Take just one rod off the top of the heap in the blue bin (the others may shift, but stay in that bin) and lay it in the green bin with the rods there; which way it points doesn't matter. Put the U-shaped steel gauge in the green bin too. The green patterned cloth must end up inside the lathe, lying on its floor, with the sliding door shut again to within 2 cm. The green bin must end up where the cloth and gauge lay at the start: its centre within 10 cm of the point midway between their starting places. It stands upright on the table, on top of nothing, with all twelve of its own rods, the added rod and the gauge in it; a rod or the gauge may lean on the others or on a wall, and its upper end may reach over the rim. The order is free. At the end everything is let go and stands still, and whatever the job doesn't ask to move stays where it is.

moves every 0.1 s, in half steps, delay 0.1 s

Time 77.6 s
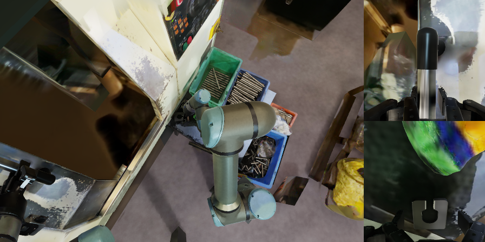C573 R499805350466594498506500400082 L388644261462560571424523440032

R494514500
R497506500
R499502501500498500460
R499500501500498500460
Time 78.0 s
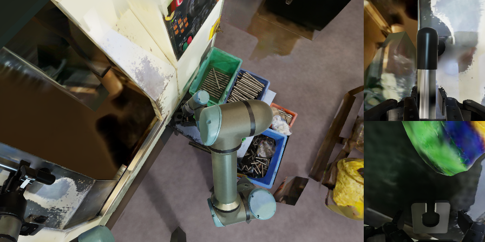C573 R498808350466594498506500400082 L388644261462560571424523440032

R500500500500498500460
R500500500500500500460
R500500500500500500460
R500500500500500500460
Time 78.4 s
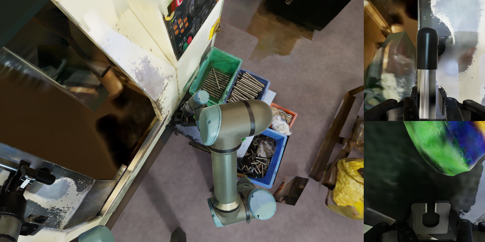C573 R498808350466594497507500400058 L388644261462560571424523440032

R513490495500500500460
R525482488
R538444491
R537412499
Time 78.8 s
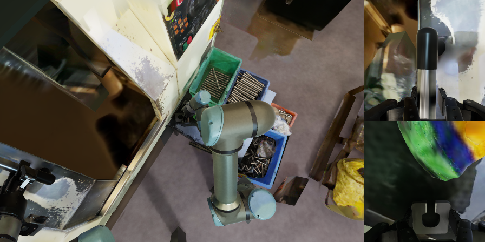C573 R500806348466594497507499400058 L388644261462560571424523440032

R541378506
R545370504
R548364504
R548364504
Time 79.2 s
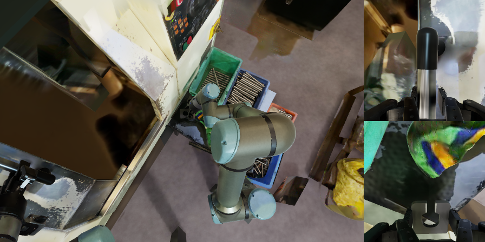C573 R508785349466594497507499400058 L388644261462560571424523440032

R550364511
R552366518501504499490
R561394551498516490490
R570422581498528482490
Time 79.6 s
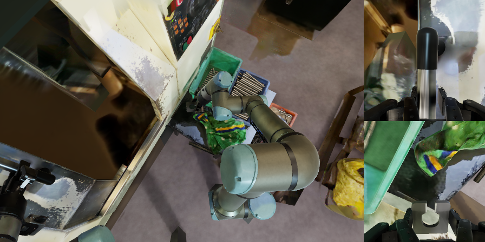C573 R517761351467594497505499400058 L388644261462560571424523440032

R574460615495538476490
R573484622495542473490
R571498629493544472490
R570500628495544470490
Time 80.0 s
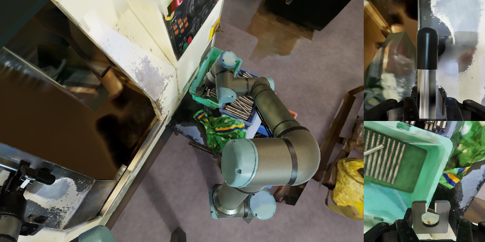C573 R530753370482598501482497402058 L388644261462560571424523440032

R564526619495540473490
R559554610495536476490
R538598568497524486490
R523624537498514493490
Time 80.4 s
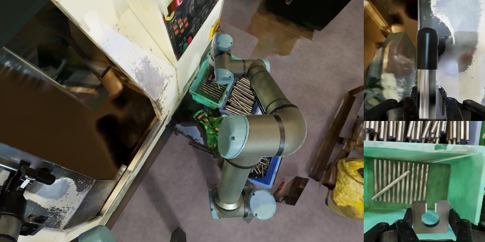C573 R541759391498600500458499409058 L388644261462560571424523440032

R507644507
R504644504
R501626499
R501608499
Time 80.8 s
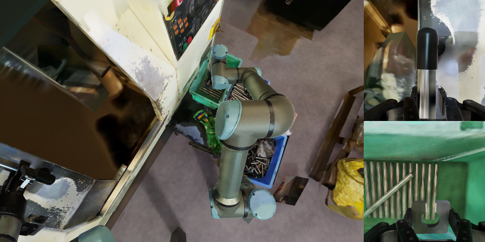C573 R543784394500600500455500411058 L388644261462560571424523440032

R501574499
R501554499
R503536500
R503534500
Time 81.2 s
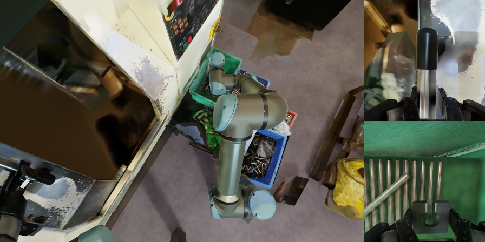C573 R543797394500600500455500411058 L388644261462560571424523440032

R503522500
R501510499
hold
hold
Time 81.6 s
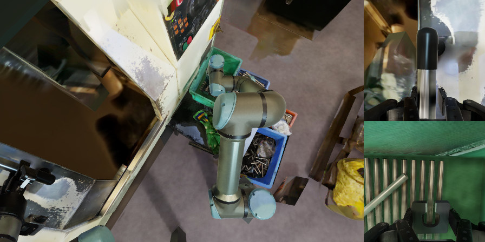C573 R543800394500600500455500411058 L388644261462560571424523440032

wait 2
R501500501500500500516
R501500501500500500516
R500480500500500500516
R497462497500500500514
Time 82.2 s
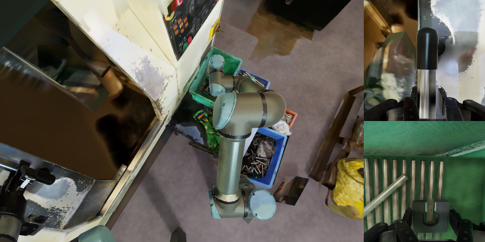C573 R543800394500600500455499411066 L388644261462560571424523440032

R495420493
R494396489
R491366486
R488356486
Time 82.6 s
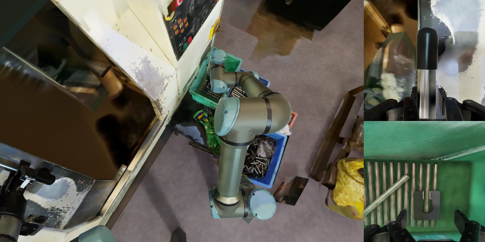C573 R542786393500600500455499411074 L388644261462560571424523440032

R485354472504500496500
R480360460508500494500
R469398419519502488500
R459430391526504486500
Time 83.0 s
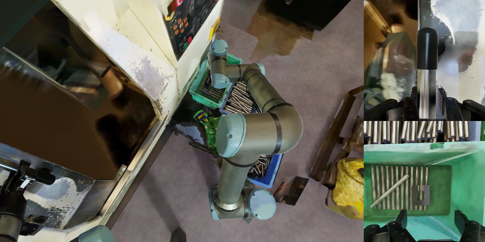C573 R540761387502600503454504411074 L388644261462560571424523440032

R452468366535504483513
R452480366536504482513
R451494362537504480513
R452492363537504480500
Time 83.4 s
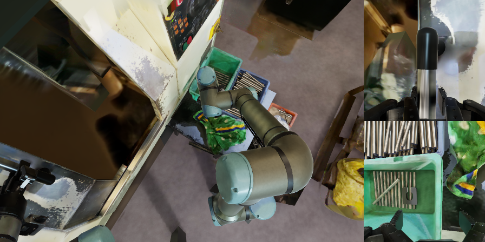C573 R532754364514596523454527416086 L388644261462560571424523440032

R456526374533504482500
R460556387528504485500
R472598427517502491500
R484612458507500495500
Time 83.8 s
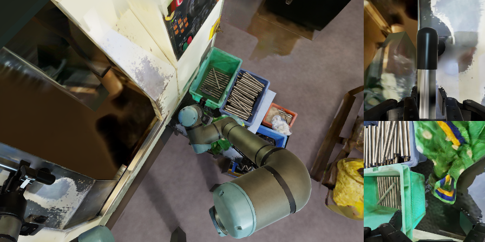C573 R524760342524588542456548424087 L388644261462560571424523440032

R494598489
R495572490
R498534496
R498516496
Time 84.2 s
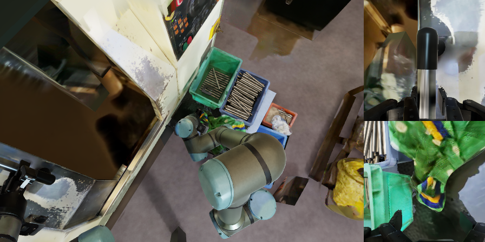C573 R522776339525587543456550425087 L388644261462560571424523440032

hold
hold
R505516507
R508532515
R515558528
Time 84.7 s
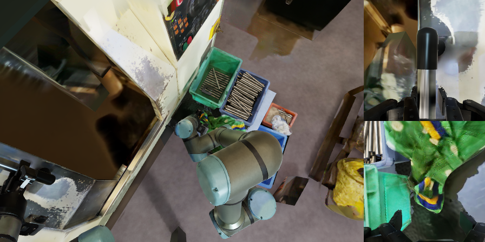C573 R523778339526587543457550425087 L388644261462560571424523440032

R517572535
R521580539
R518578539
R517564532
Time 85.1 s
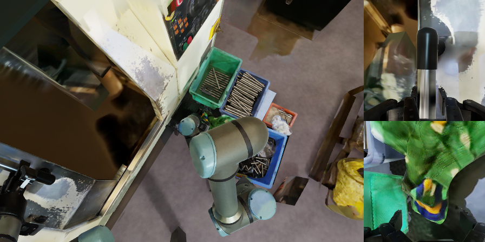C573 R526791345526587543457550425087 L388644261462560571424523440032

R514552526
R510538515
R506534511
R495522487
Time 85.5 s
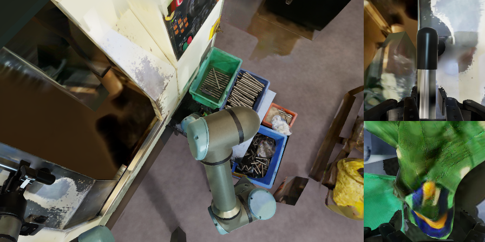C573 R528799349526587543457550425087 L388644261462560571424523440032

R486512474
R480504457
R479502458
R489476468483502506500
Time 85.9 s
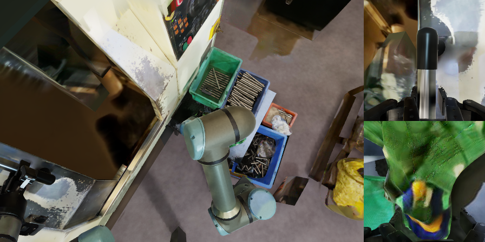C573 R527802346526587543457550425087 L388644261462560571424523440032

R498450482468502511500
R505420494451502515500
R507416498447502516500
R507424501455502513500
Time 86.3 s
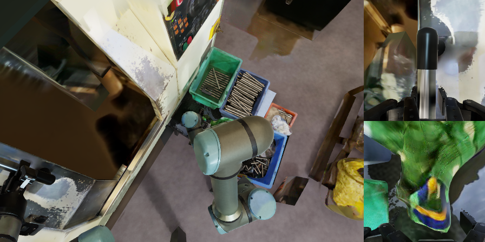C573 R526793341520595523453530417087 L388644261462560571424523440032

R507444501465502511500
R503472500483500506500
R502488504494500503500
R499498501
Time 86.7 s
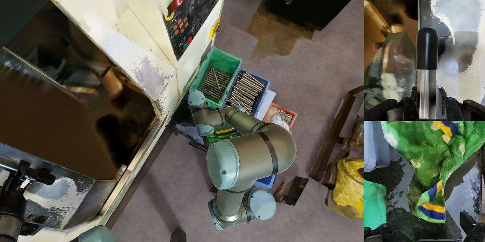C573 R527784341514599503451510413087 L388644261462560571424523440032

hold
hold
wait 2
R502514504
R505528507
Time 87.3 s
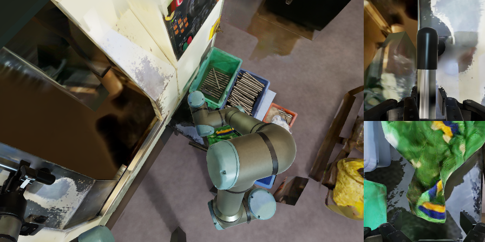C573 R527784341514599504451511413087 L388644261462560571424523440032

R509546508
R509550505
R509554503
R508554500
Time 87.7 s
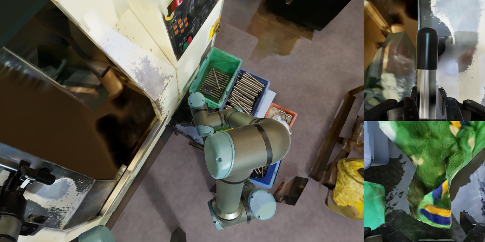C573 R528791342514599504451511413087 L388644261462560571424523440032

R510552501
R508550500
R507540498
R506532500
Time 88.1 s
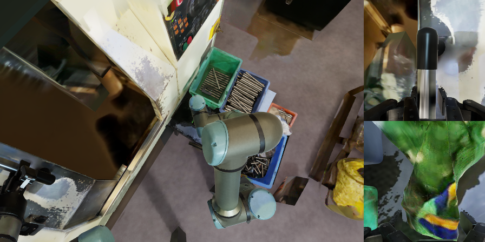C573 R529799343514599504451511413087 L388644261462560571424523440032

R506524500
R506522500
R503514500
R501508499
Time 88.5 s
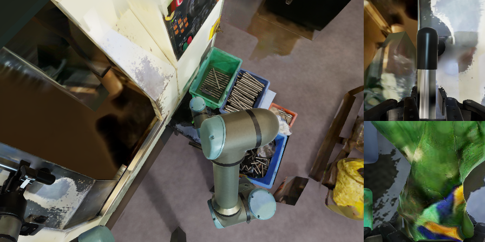C573 R530804343514599504451511413087 L388644261462560571424523440032

R501502499500500500460
R501502499500500500460
R501502499499500501460
R501502499499500501460
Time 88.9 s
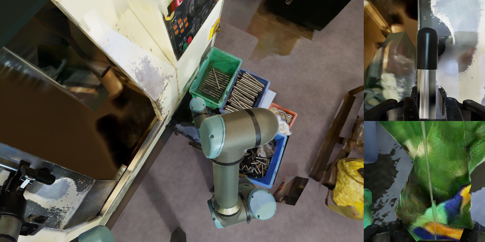C573 R530805343514599504451511413073 L388644261462560571424523440032

R501502499499500499460
R500500500499500499460
R497482497
R494464495
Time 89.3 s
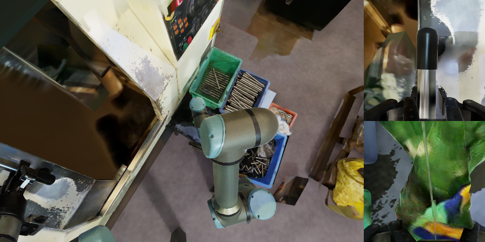C573 R530805342515599503451510413072 L388644261462560571424523440032

R490428488501500501490
R485408478504500501490
R476378467506500503490
R469368460504500504490
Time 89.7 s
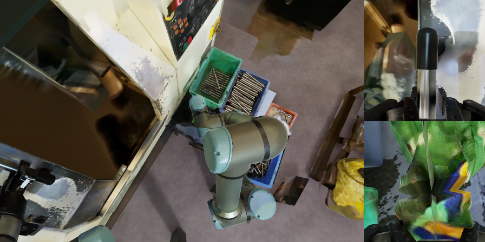C573 R529795340514599504451510413072 L388644261462560571424523440032

R466356457506500505490
R466358457506500505490
R467356456507500504490
R464358456504500504490
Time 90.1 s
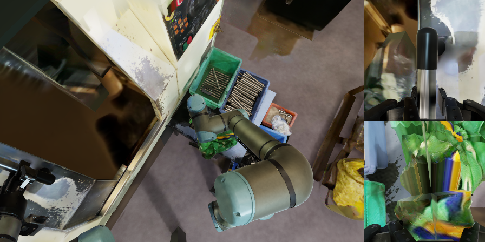C573 R523767332511599507451512414072 L388644261462560571424523440032

R456358456506500505490
R447364454506498505490
R430374449506496505490
R420382445506494505490
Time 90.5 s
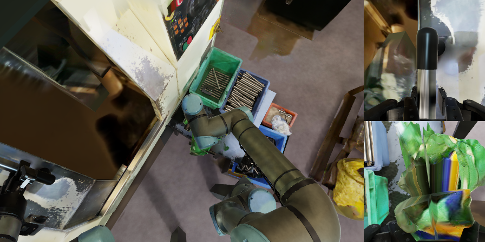C573 R514742323508599510451513414072 L388644261462560571424523440032

R403398443505494507490
R393408442505492507490
R380422441503492506490
R377430441503490506490
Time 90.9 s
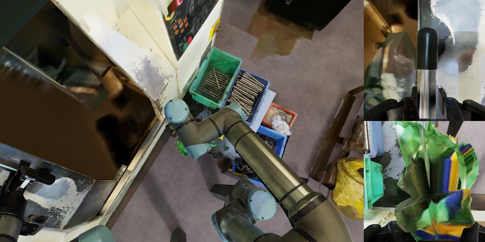C573 R499726314504599513454513412072 L388644261462560571424523440032

R372440444503490506490
R368446451502488507490
R359454464502488507490
R355464474500488508490
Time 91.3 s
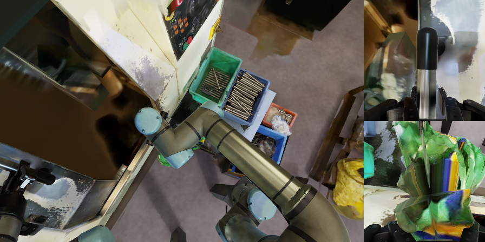C573 R476715304500599515459513410072 L388644261462560571424523440032

R350478492500488508490
R350486503500486508490
R349498518500486508490
R351502525499486510490
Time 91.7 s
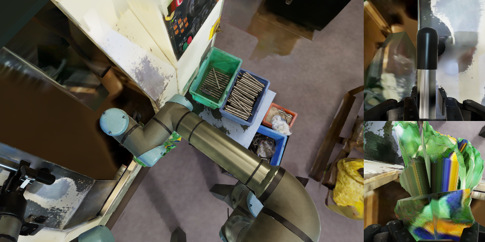C573 R446710302493599515467511406072 L388644261462560571424523440032

R354516528497488509490
R358524527497490506490
R366542523499494504490
R373552522
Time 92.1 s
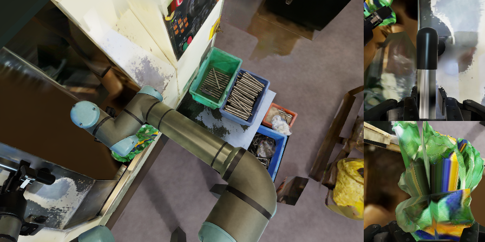C573 R423712306487598513473509404072 L388644261462560571424523440032

R382566519
R385570519
R394574517
R397574517
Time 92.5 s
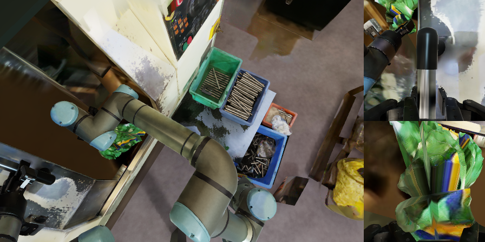C573 R398725311486598512473508404072 L388644261462560571424523440032

R407576515
R413576515
R420578513
R424578511
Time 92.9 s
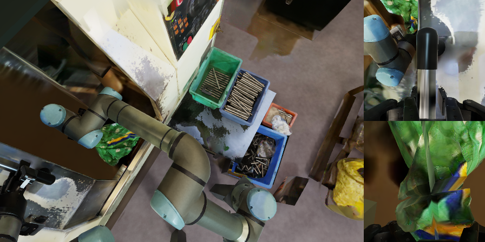C573 R383737314486598513473508404072 L388644261462560571424523440032

R434574510
R440570509
R449566508
R456566509
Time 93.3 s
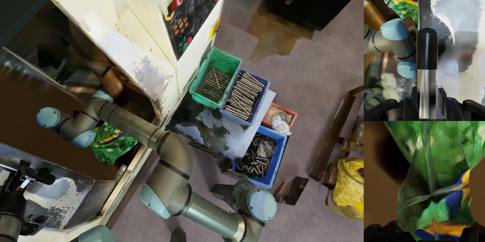C573 R370751316486598512473508404072 L388644261462560571424523440032

R468562505
R473558505
R480550504
R482546505
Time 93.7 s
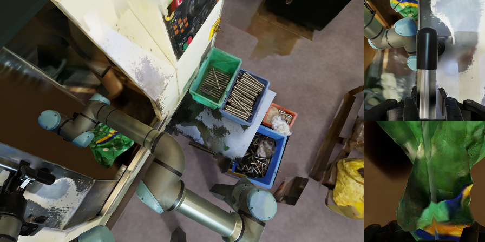C573 R364762317486598512473508404071 L388644261462560571424523440032

R490528502
R494512500
hold
hold
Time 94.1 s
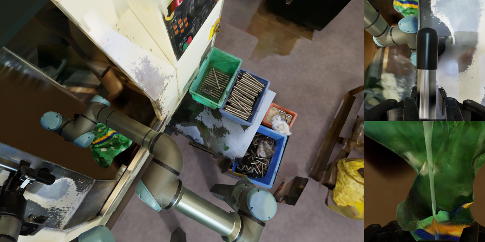C573 R361768318486598512473508404071 L388644261462560571424523440032

hold
hold
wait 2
R500500500500498500516
R500500500500498500516
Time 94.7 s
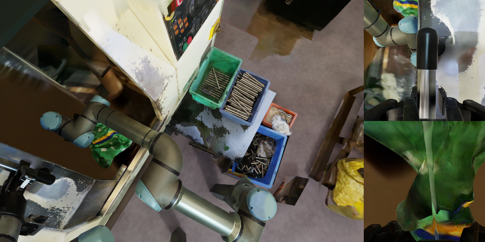C573 R361768318486598513473508404071 L388644261462560571424523440032

R506480497500498500516
R511462494500500500513
R524422486
R529394483
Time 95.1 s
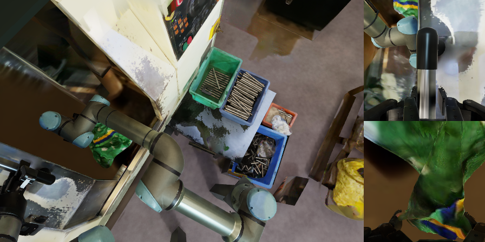C573 R363764317486598512474508404087 L388644261462560571424523440032

R553376475
R570376472499502501500
R604402471496504502500
R622424474494506503500
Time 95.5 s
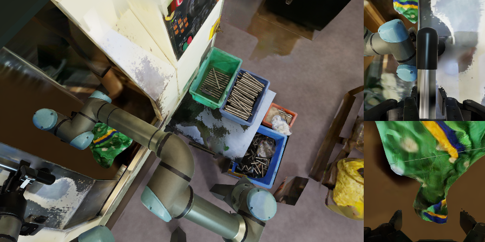C573 R371747313486598512474508404087 L388644261462560571424523440032

R639450473494506503500
R640452472494508503500
R645458473494508503500
R643460475494508503500
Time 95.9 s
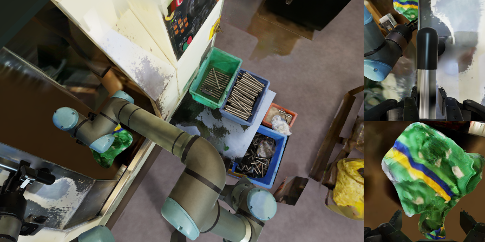C573 R397735307485599509469504405087 L388644261462560571424523440032

R645466479496506502500 L503498506
R646472480496506502500 L506498511
R649480483497506500500 L512498519
R649488486497506500500 L514500524
